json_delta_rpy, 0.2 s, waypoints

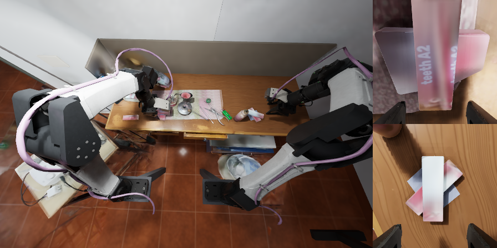R 387 -457 102, 7 25 -97, 95 -32 -2, 52. L 379 143 47, -3 2 -100, -100 -4 3, 48. Camera 136 -45 579, 31 1 -95, 3 -100 0

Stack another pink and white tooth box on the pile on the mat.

{"right": {"position": {"x": 0.3, "y": 0.7, "z": 0.5}, "rotation": {"roll": 0.1, "pitch": 0.2, "yaw": 0.0}}, "left": {"position": {"x": 29.8, "y": 46.8, "z": 49.6}, "rotation": {"roll": -3.2, "pitch": -1.0, "yaw": 19.3}}}
